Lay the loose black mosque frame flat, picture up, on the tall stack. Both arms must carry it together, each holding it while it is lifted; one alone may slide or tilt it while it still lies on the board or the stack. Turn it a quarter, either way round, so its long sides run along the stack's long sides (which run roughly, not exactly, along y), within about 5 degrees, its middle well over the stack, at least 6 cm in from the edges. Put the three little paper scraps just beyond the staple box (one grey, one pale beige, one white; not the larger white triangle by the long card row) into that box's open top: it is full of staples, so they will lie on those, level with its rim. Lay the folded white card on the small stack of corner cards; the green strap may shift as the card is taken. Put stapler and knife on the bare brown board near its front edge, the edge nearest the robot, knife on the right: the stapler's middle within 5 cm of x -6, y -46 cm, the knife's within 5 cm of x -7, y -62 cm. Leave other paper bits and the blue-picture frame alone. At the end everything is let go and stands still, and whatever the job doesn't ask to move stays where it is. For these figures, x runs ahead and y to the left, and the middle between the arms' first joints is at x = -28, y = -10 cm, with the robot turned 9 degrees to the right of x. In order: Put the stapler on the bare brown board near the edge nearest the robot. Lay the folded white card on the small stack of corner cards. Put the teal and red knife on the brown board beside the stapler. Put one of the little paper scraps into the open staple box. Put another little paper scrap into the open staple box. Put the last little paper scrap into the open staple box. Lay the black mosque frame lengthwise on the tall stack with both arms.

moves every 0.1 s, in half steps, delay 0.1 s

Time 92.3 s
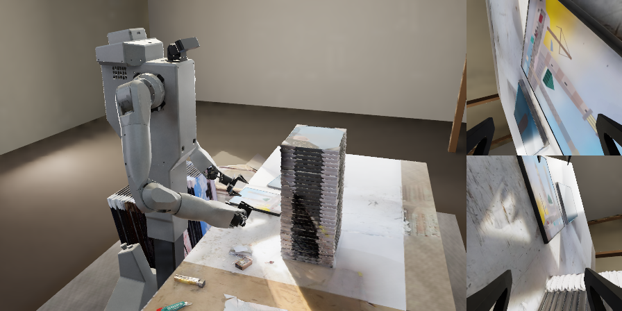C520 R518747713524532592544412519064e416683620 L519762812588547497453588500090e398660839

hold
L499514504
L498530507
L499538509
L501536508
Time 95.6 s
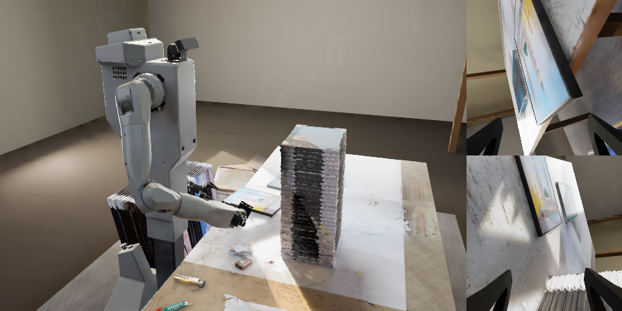C520 R518747713524532592544412519064e416683620 L476771812593536511464593496075e376657826

L497520499499496498500e488522460
L497518497499494498500
L497520499500494500500
L499516503
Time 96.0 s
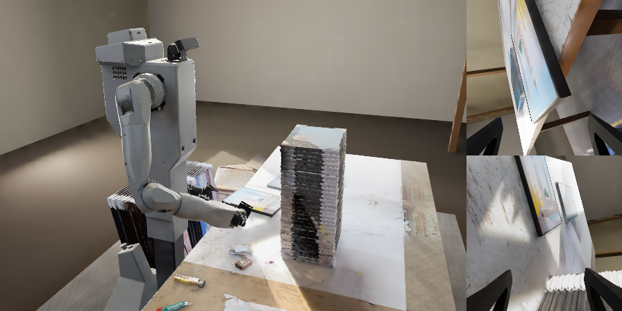C520 R518747713524532592544412519064e416683620 L475774812593535513465594495075e375660821

L499510503501496497500
L499506503e491510476
L498504501e488506479
L496502501
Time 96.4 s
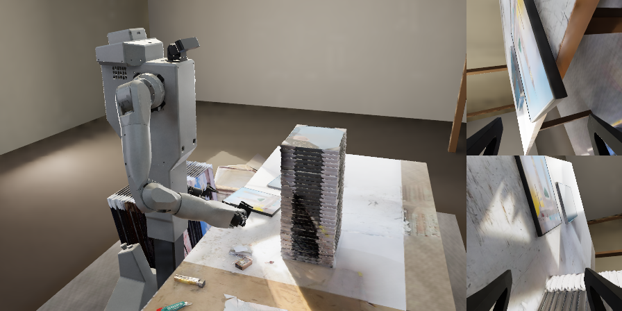C520 R518747713524532592544412519064e416683620 L475775812593533515467594495075e375662818

L496502501
hold
hold
L517510507501502502492
L538518512501504502492
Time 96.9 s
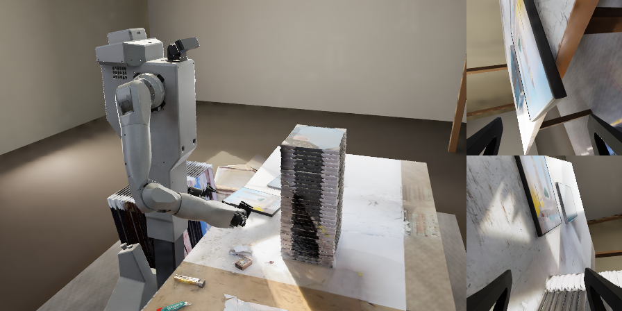C520 R518747713524532592544412519064e416683620 L475776812593534515467594495073e375663817

L554520514500504500495
L563516516499504498500e536530493
L556516514e529530487
L544514510501502497500
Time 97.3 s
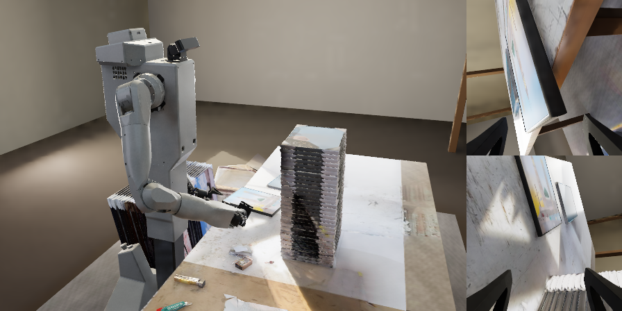C520 R518747713524532592544412519064e416683620 L484780815593535513466594495066e380667817

L530514500
L516510498
L515506501
L515506501
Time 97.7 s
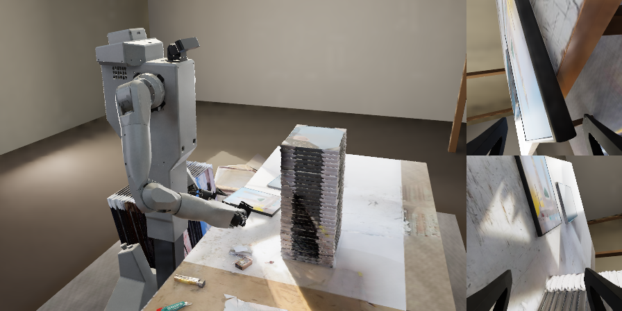C520 R518747713524532592544412519064e416683620 L490782816593534513466594495066e384670816

L518508502e505512483
L520506501e504512482
L518504504
L512506498
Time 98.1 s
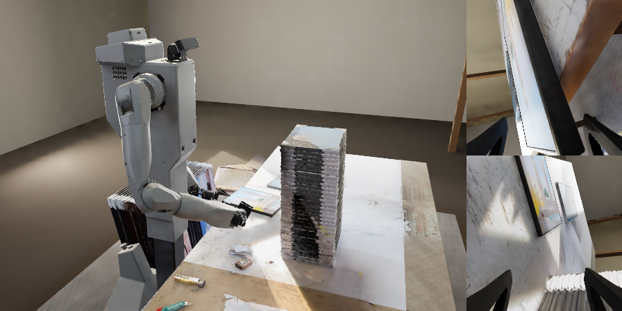C520 R518747713524532592544412519064e416683620 L493783817593534512467594497066e386672814

L509506497
L506504498498500501460
L502502499500500500460
L500502500500500500460
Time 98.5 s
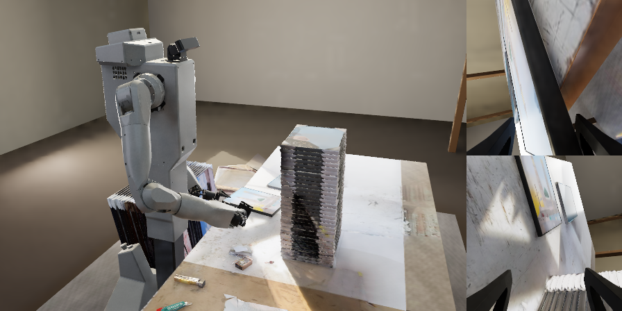C520 R518747713524532592544412519064e416683620 L495784817593534512466594496043e387673814

L500498500500500500469
L499506498499500504472
L497508499499500504472
L497506499499500503472
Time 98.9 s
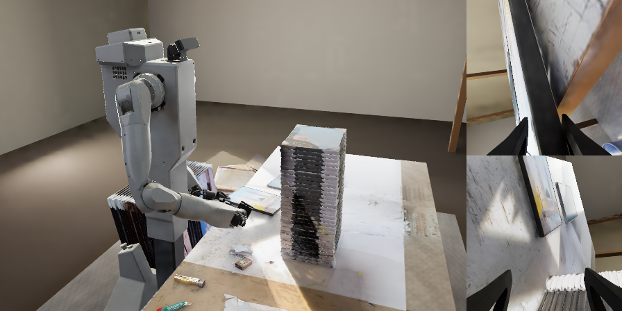C520 R518747713524532592544412519064e416683620 L495783817594532512468595496029e387673814

L496506501
L496506501
L496506501
L496506499
L496506501
L497506499
L496506499
L496504499
L497504499
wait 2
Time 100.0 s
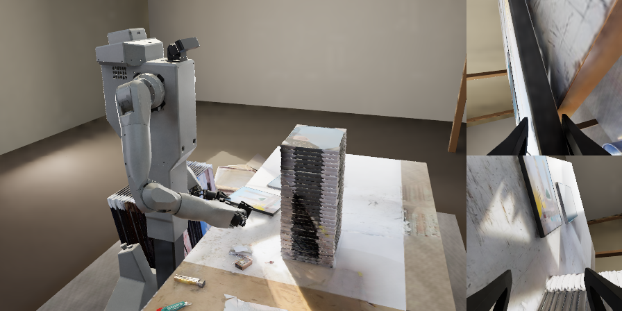C520 R518747713524532592544412519064e416683620 L496783817594532512468595496029e387673814

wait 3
L499472496492504501490
L497444492482508502490
L495428491479514501490
Re519486481 L495422493482518496490
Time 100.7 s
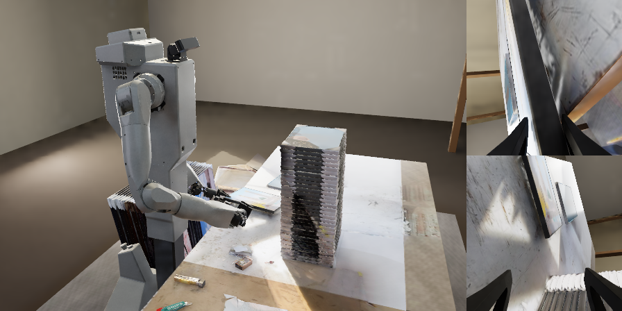C520 R518747713524532592544412519064e417683619 L496778815593537507465593487029e384669817

Re523482477 L500424489483518493490
R508496493 L507422485483518493490
R518500508499500498505 L511426483485520493474
R507512538502498499505 L512430485487520492475
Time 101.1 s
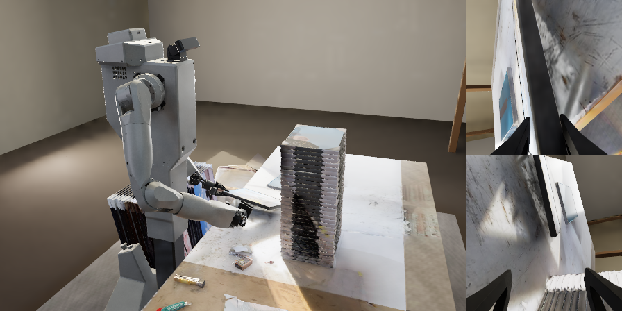C520 R519747712524532591543412520065e419681618 L494768813592539492460589479025e380660827

R503518556 L509438484487522494477
R500516566e536502523 L509444484487524494478
R503514556e538498516 L508452482492524495479
R508512540 L511460483494520494480e509480524
